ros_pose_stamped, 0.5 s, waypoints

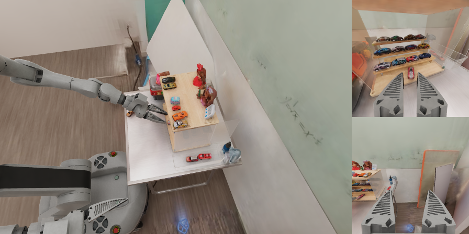R 338 -274 313, 93 -4 -37, -3 -100 1, 119. L 534 226 61, 80 -30 -51, -35 -94 1, 47. Camera 482 -331 963, 11 52 -85, 98 -21 0
right_pose: {position: {x: 0.3376, y: -0.2740, z: 0.3129}, orientation: {x: 0.828, y: -0.010, z: 0.561, w: 0.014}}
right_gripper: {position: 0.1192}
left_pose: {position: {x: 0.5344, y: 0.2257, z: 0.0605}, orientation: {x: 0.855, y: -0.153, z: 0.486, w: 0.091}}
left_gripper: {position: 0.0470}

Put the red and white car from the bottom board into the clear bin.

right_gripper: {position: 0.1190}
left_pose: {position: {x: 0.5674, y: 0.2109, z: 0.0315}, orientation: {x: 0.853, y: -0.158, z: 0.489, w: 0.090}}
left_gripper: {position: 0.0484}
